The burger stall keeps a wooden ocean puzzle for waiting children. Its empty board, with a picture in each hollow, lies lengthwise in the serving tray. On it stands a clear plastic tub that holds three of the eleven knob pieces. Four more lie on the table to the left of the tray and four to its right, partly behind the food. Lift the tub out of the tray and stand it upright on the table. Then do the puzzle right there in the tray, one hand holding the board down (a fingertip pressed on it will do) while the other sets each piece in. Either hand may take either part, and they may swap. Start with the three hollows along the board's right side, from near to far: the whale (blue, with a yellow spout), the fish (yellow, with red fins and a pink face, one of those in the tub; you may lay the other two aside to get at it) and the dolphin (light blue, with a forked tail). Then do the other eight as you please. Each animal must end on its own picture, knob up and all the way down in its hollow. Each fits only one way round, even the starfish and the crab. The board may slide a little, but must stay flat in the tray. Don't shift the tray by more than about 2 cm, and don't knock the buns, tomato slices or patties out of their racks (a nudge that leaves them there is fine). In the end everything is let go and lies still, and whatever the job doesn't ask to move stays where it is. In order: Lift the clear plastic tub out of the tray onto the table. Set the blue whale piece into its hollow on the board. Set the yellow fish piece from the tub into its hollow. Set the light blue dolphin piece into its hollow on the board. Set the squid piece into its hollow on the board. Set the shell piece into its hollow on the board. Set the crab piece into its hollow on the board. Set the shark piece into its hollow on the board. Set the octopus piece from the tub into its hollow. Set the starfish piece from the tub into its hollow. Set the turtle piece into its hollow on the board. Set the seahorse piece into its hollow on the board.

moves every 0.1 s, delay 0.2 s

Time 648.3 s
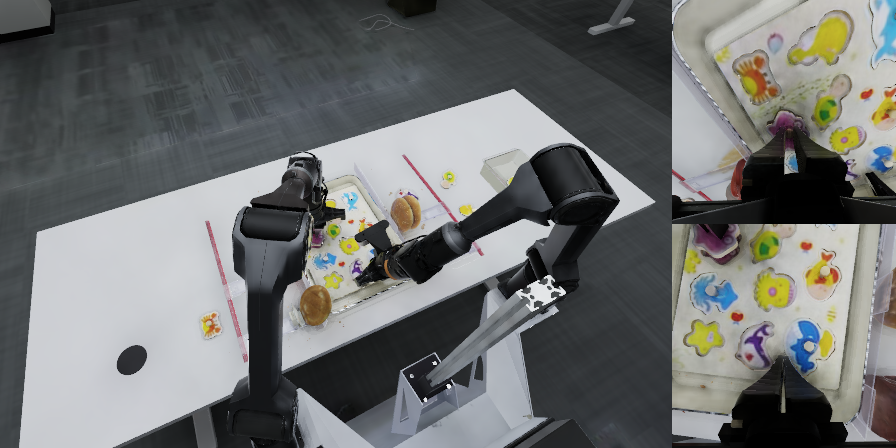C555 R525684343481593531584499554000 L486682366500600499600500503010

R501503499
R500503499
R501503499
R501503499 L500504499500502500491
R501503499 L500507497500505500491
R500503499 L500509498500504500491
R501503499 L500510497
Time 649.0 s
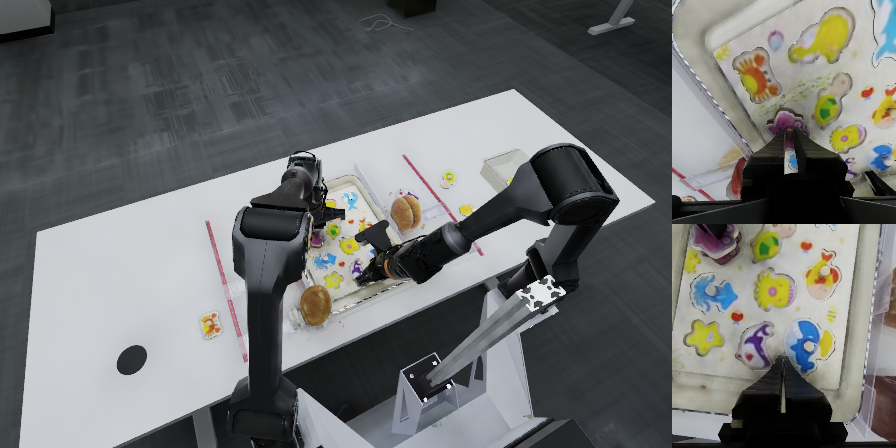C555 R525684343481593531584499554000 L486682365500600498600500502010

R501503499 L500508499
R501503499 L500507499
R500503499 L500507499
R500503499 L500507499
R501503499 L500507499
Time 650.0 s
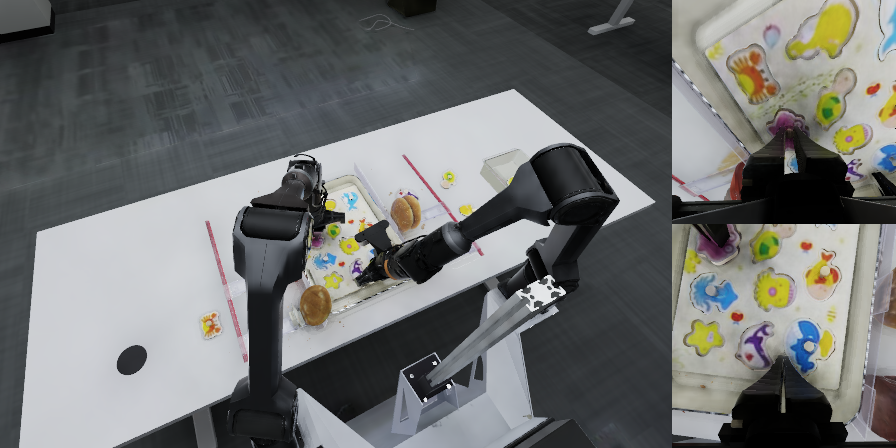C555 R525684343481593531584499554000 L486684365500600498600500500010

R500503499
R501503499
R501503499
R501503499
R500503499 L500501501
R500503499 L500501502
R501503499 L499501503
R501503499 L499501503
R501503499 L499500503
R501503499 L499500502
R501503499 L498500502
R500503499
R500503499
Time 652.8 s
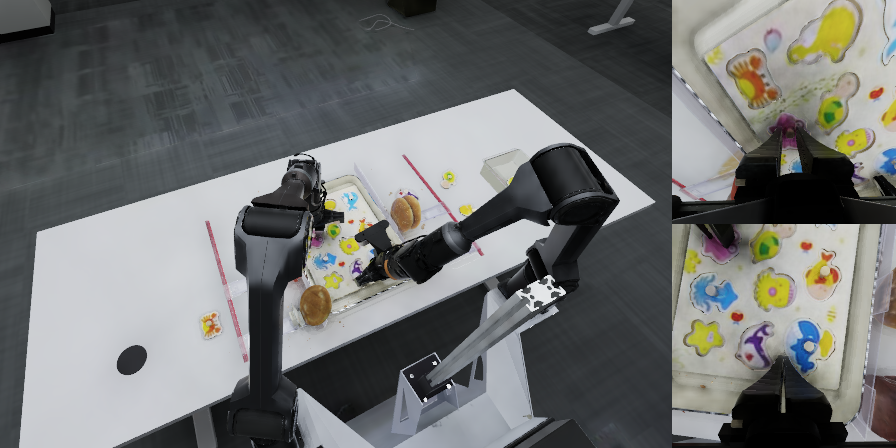C555 R525684343481593531584499554000 L486685366500600498600500499018

R501503499 L501477500501500500506
R501503499 L500478501
R501503499 L500484500
R501503499 L500488500
R501503499 L500491500
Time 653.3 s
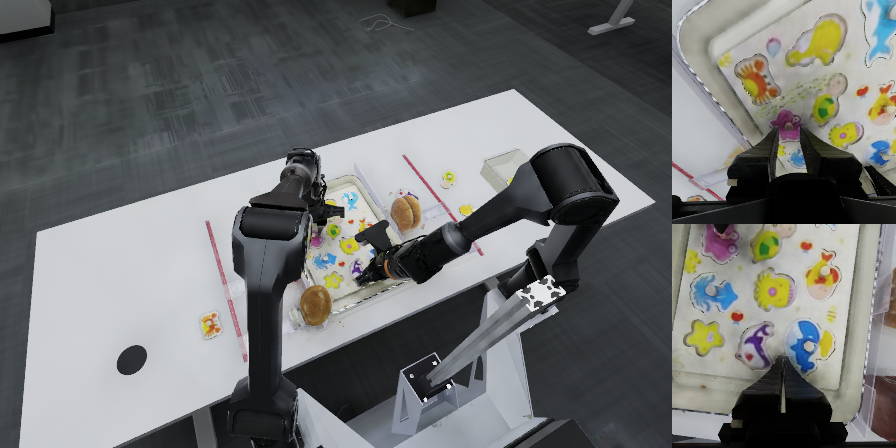C555 R525684343481593531584499554000 L486680367501600498600499499028

R500503499 L500492500
R500503499 L500492500
R501503499 L500492500
R501503499 L500493500
R501503499 L500496500
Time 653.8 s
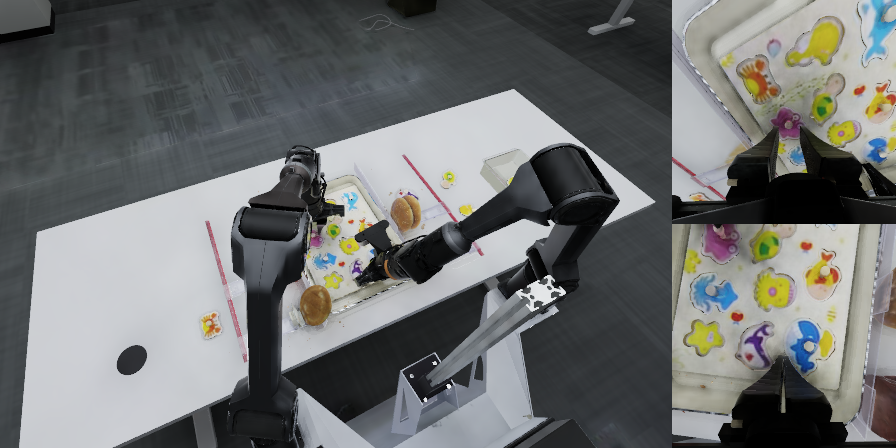C555 R525684343481593531584499554000 L486679366501600498600499499028

R500503499
R501503499
R501503499
R501503499
R500503499
R500503499 L500492500
R501503499 L499483499
R501503499 L493469493502500500500
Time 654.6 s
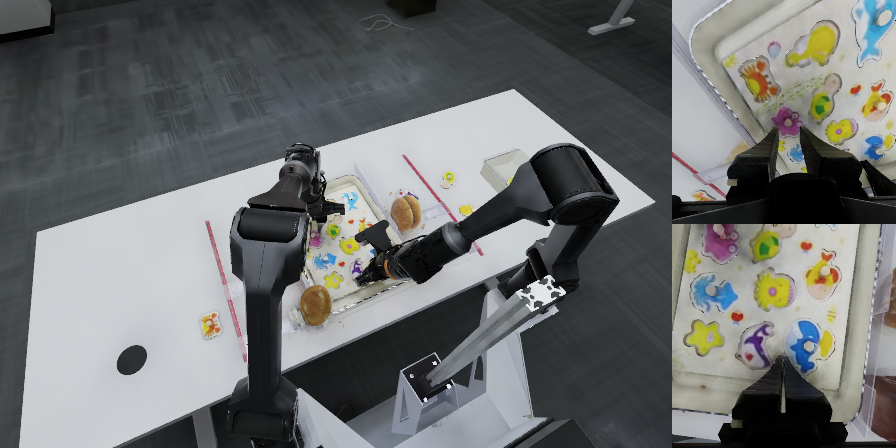C555 R525684343481593531584499554000 L486677367501600498600499499028

R501503499 L486459486505500499500
R500503499 L469461469504501500500
R500503499 L455470454502503500500
R500503499 L445487443502504500500
R501503499 L442500440504504500500
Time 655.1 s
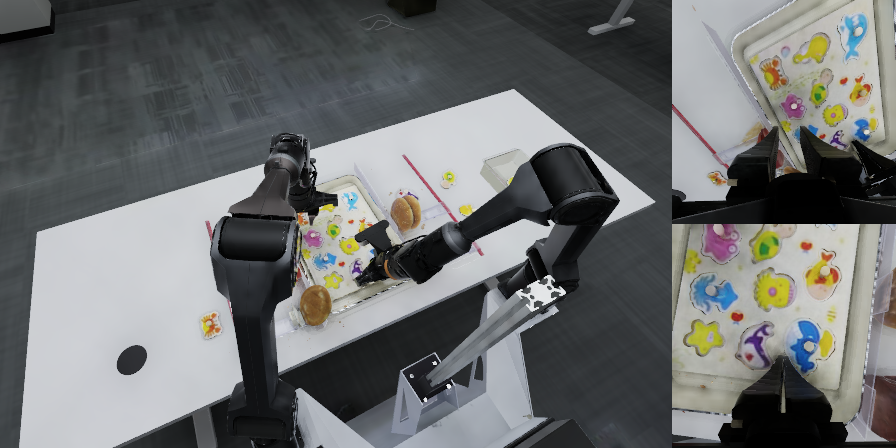C555 R525684343481593531584499554000 L478661359501600504600499499028

R501503499 L443512441506504500500
R501503499 L444518444508504500500
R501503499 L444524445508505500500
R501503499 L445527446508505500500
R501503499 L449529450508505500500
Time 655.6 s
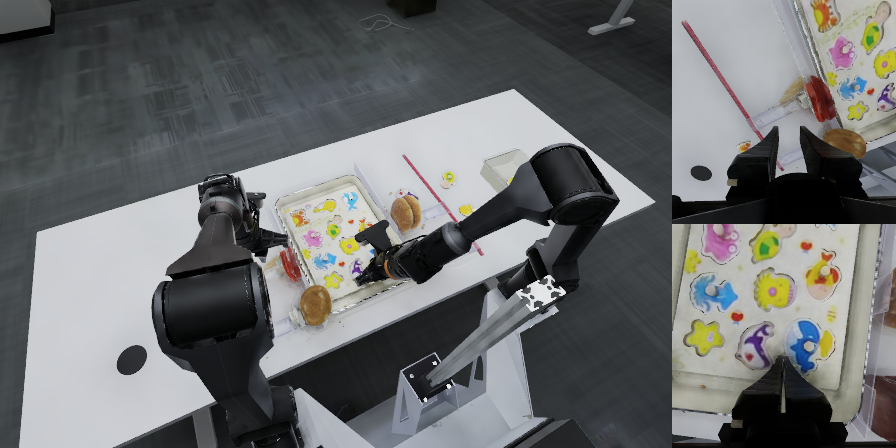C555 R525684343481593531584499554000 L455662335501600508600499496028

R500503499 L452529454508504500500
R500503499 L461527463507504501500
R501503499 L468525469505503501500
R501503499 L479522479503502500500
R501503498 L487519485
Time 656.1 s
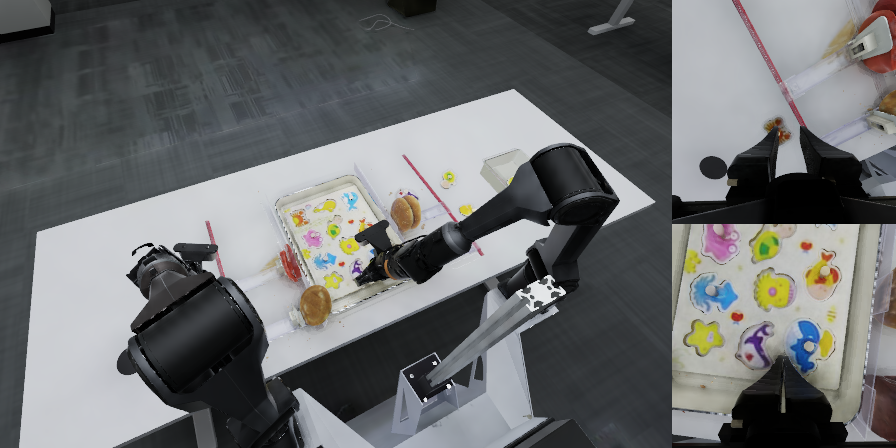C555 R525684343481593531584499554000 L435672315502598518600500491028

R500503498 L495514492
R500503499 L499510495
R501503499 L502508497
R501503499 L502507498
R501503499 L503507498
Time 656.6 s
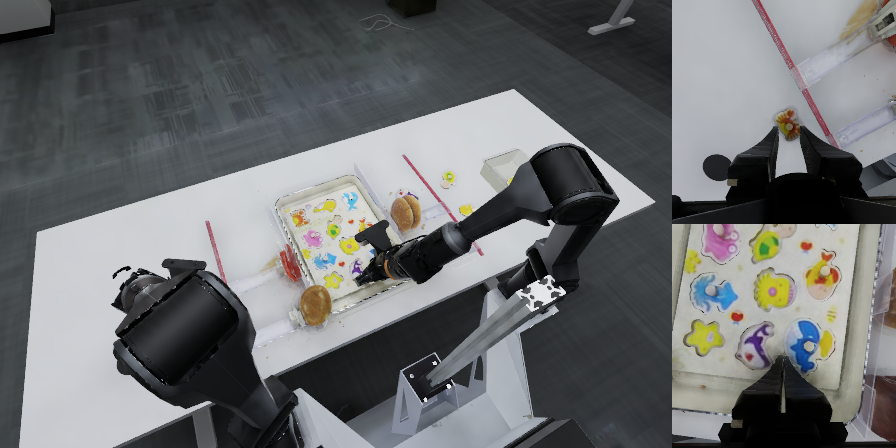C555 R525684343481593531584499554000 L430676310501598520599501489028

R501503499 L503507498
R501503499 L502505498
R501503499 L501503499
R501503499
R501503499
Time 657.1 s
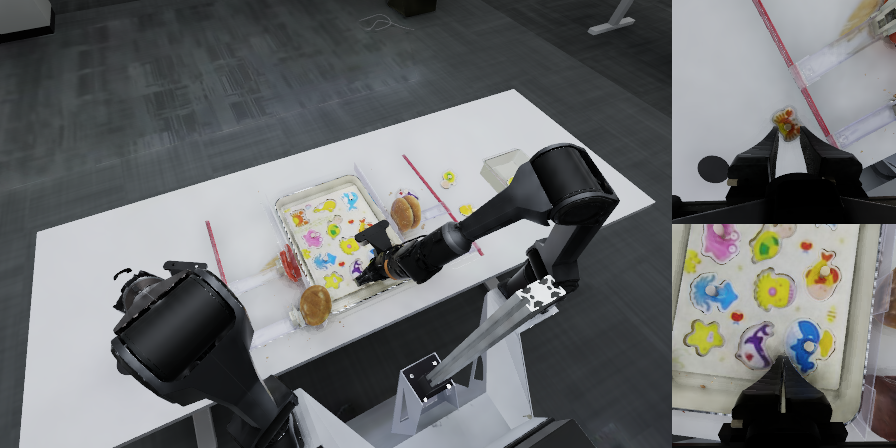C555 R525684343481593531584499554000 L431677310502598520599500489028

R501503499
R501503499
R501503499
R501503499 L500508500
R501503499 L500516500501501500500
R500503499 L500522501
R501503499 L499523501
R501503499 L499518501
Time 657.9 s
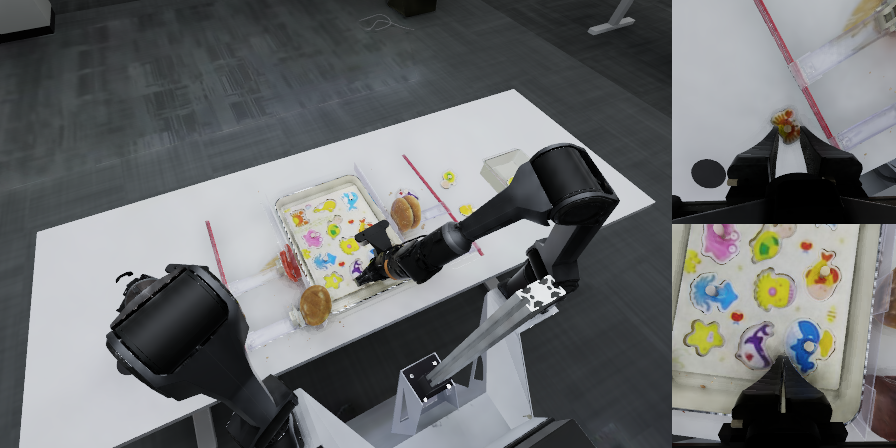C555 R525684343481593531584499554000 L431681310503598520599499489028

R501503499 L499514501
R501503499 L499507501
R501503499 L500503501
R501503499 L501503500
R501503499 L502503499
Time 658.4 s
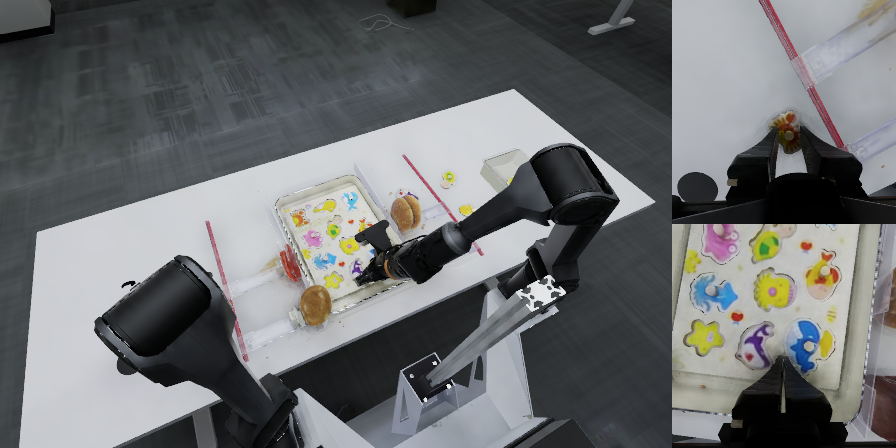C555 R525684343481593531584499554000 L431686310502598522599500489028

R501503499 L501503499
R501503499 L501503499
R501503499 L501503499
R501503499 L501503499
R501503499 L501503499
R501503499 L501503499
R501503499 L501503498
R500503499 L501503498
R501503499 L501503498
R501503499 L501503498499500500472
R501503499 L501503498499500500472
R501503499 L504503498499500499486
R501503499 L505503497499500498491
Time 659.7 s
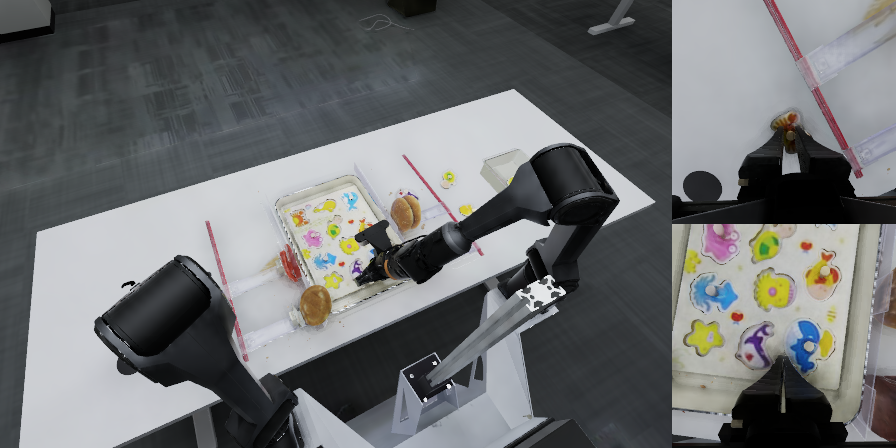C555 R525684343481593531584499554000 L429686311500597522599503490010

R501503499 L505503497498500498491
R501503499 L505503497498500498491
R501503499 L506496497
R501503499 L506489497
R500503499 L507473501
R501503499 L508457506
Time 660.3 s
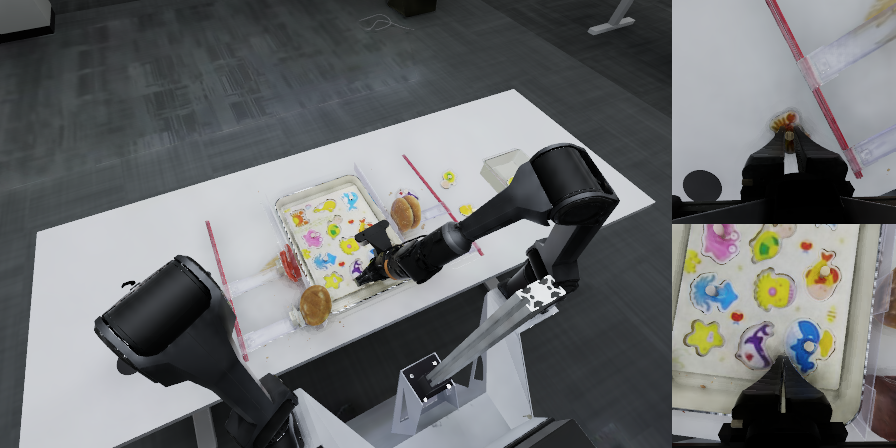C555 R525684343481593531584499554000 L429686310500598522600502491010

R501503499 L514444523
R501503499 L522439537500501501491
R501503499 L532445550499501502491
R501503499 L538452557498500502491
R501503499 L541463562498499503491
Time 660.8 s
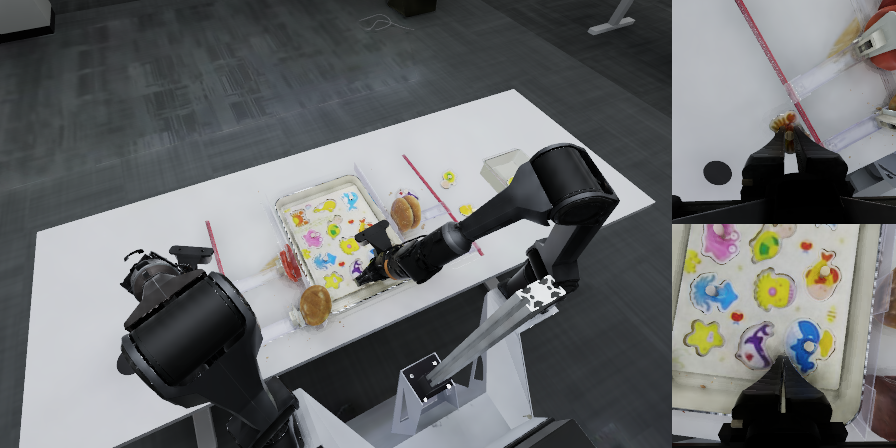C555 R525684343481593531584499554000 L435671318502598520599500489010

R501503499 L542470565498499503491
R501503499 L543481567497499503491
R501503499 L543487567497499503491
R501503499 L543494567497498503491
R501503499 L543499567498498503491
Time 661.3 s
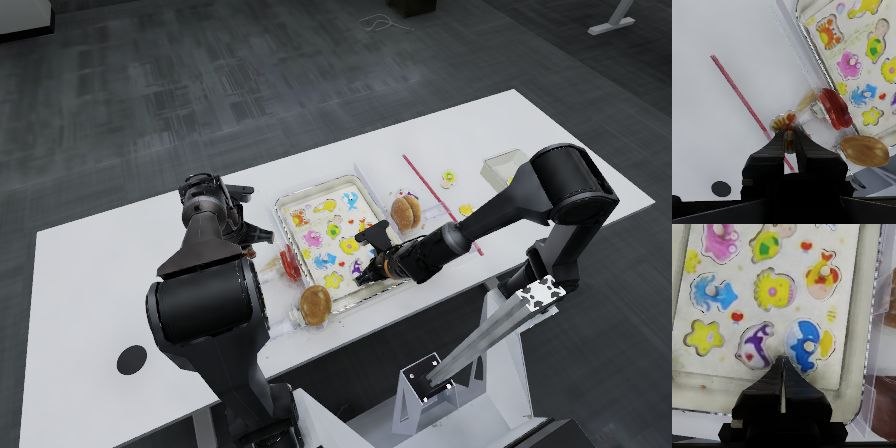C555 R525684343481593531584499554000 L452660346499599517599503487010

R501503499 L541509564498499503491
R501503499 L539516561499499503491
R501503499 L531524550
R501503499 L525529541499499502491
R501503499 L515529526
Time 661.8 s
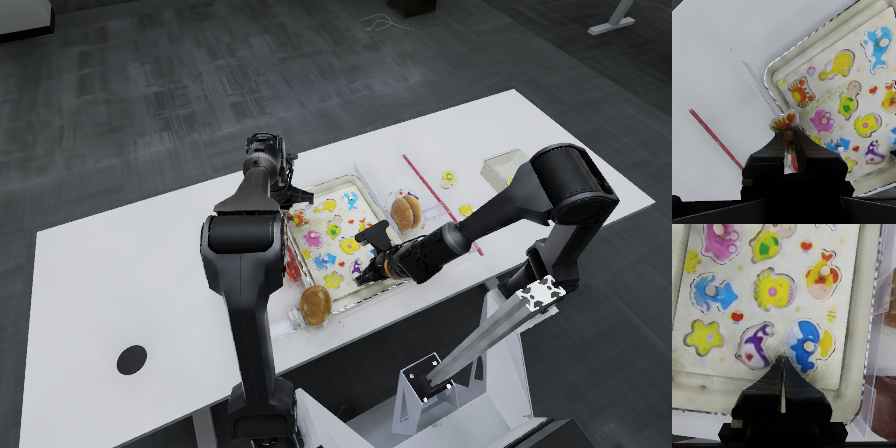C555 R525684343481593531584499554000 L470667373497599513599505487010

R501503499 L508526516
R501503499 L503517509
R501503499 L501508509504500502491
R501503499 L501499508504500502491
R501503499 L500494506503500502491
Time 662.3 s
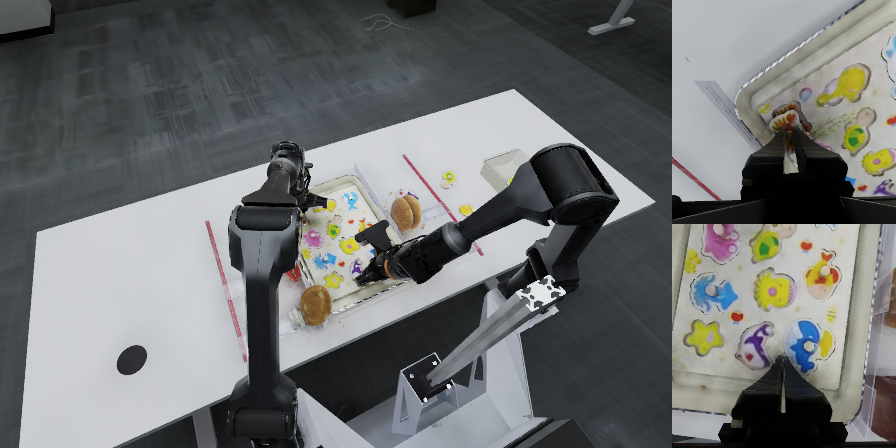C555 R525684343481593531584499554000 L475683380496600508599505487010

R500503499 L500492504
R501503499 L500491504
R501503499 L500491504
R501503499 L500491504
R501503499 L500491504
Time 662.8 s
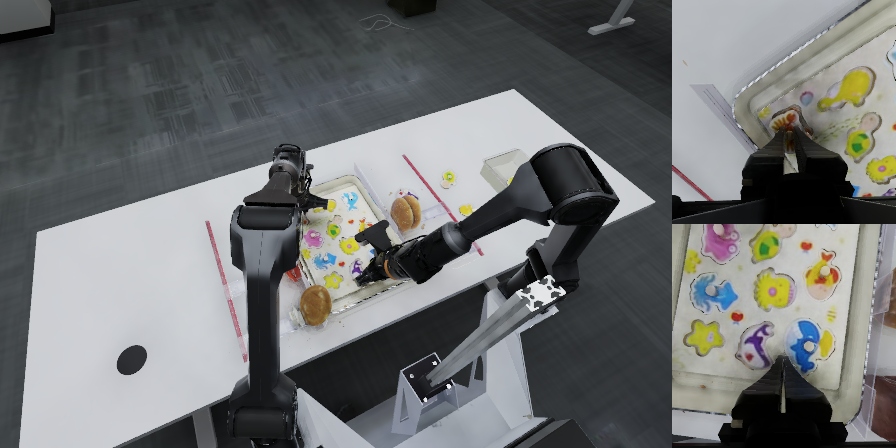C555 R525684343481593531584499554000 L475684381495599509599506487010

R501503499 L501492503
R501503499 L501493502
R501503499 L500494501
R501503499 L500495501
R501503499 L500497500
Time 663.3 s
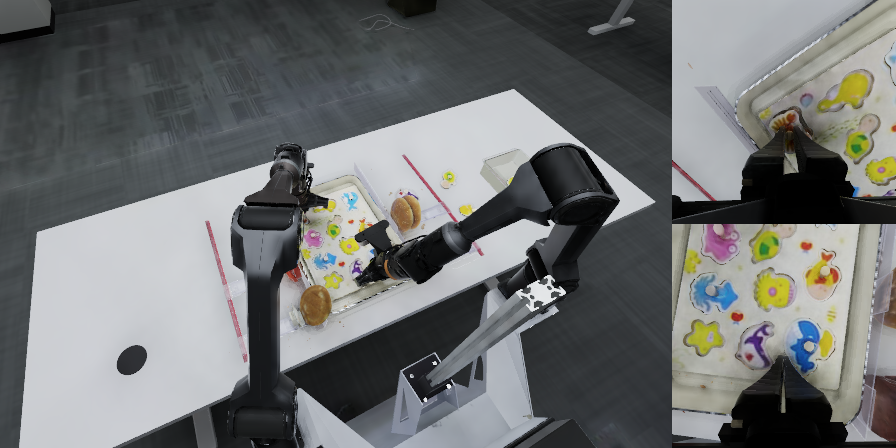C555 R525684343481593531584499554000 L475683382494599511599507487010

R501503499
R500503499
R500503499
R501503499
R501503499 L501505499
R501503499 L502508499501500500491
R501503499 L502509499
R501503500 L501510499
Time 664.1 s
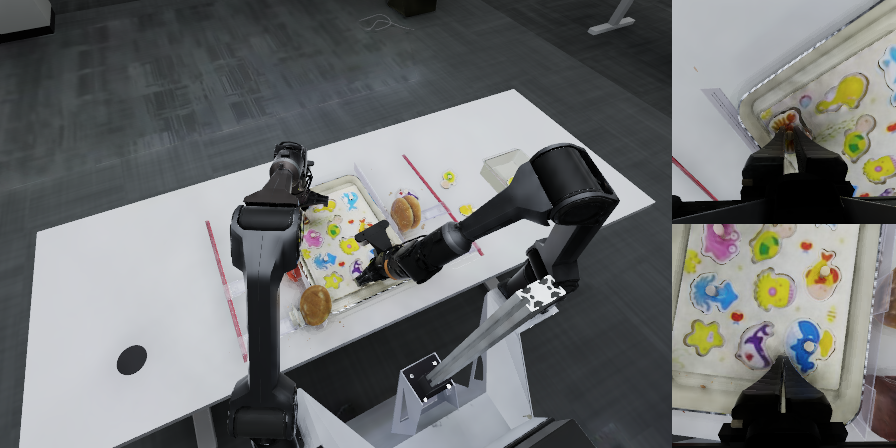C555 R525684343481593531584499554000 L475682382494599512599507487010

R501503499 L501507500
R501503499 L500506500
R501503499 L500505500
R501503499 L500505500
R501503499 L500505500
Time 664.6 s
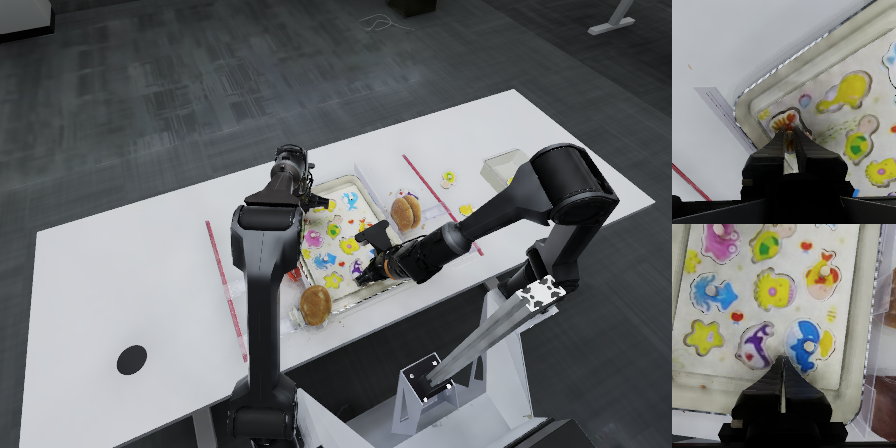C555 R525684343481593531584499554000 L475683382494599512599507487010

R501503499 L500505500
R501503499 L500504500
R501503499 L500503499
R501503499 L500503499
R501503499 L500503499
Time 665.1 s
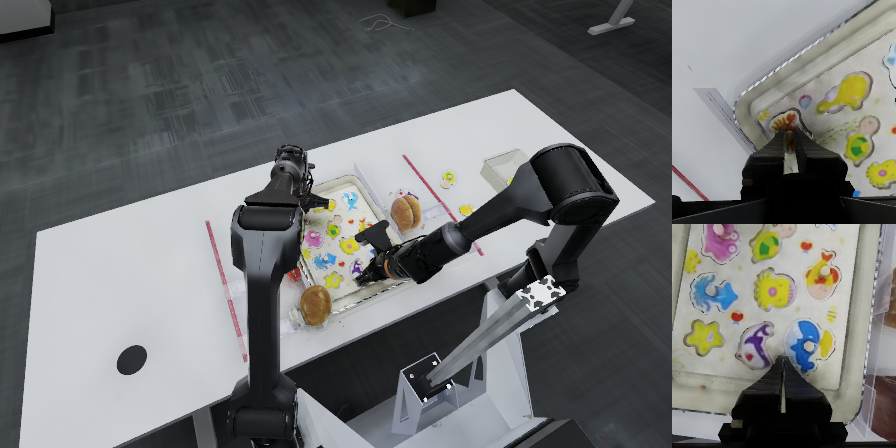C555 R525684343481593531584499554000 L475684382494599513599507488010

R501503499 L500502499
R501503499
R501503499
R501503499
R501503499 L501501500
R501503499 L502501501
R501503499 L502501502
R501503499 L502501503
R500503499 L502501503
R501503499 L502500503
R501503499 L501500502
